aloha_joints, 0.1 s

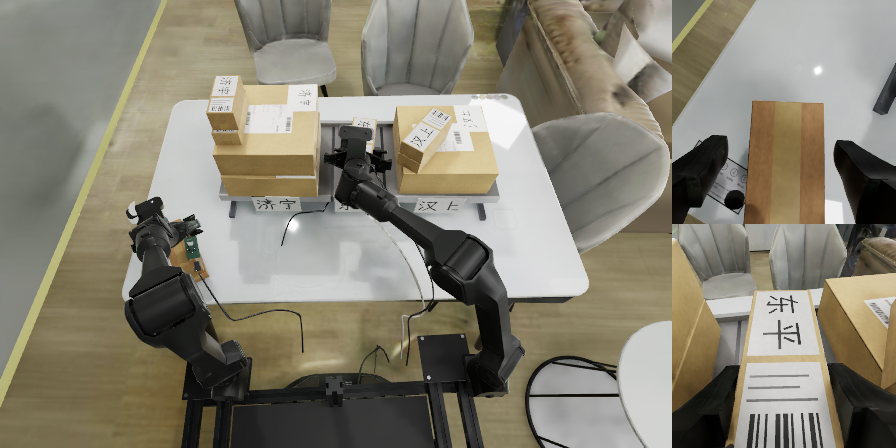R joints 47 119 -110 -59 57 77, 480 -17 245, 86 -14 -50, -15 -99 2, 62. L joints 31 89 -52 -10 28 12, 319 467 110, 44 22 -87, 45 -89 0, 83. Camera -136 49 954, 50 0 -87, -1 -100 -1
[0.539, 1.555, -0.906, -0.171, 0.489, 0.205, 0.99, 0.813, 2.080, -1.921, -1.031, 1.002, 1.337, 0.74]

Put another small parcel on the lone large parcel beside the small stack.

[0.534, 1.576, -0.897, -0.184, 0.461, 0.212, 0.95, 0.810, 2.093, -1.894, -1.026, 0.965, 1.359, 0.61]
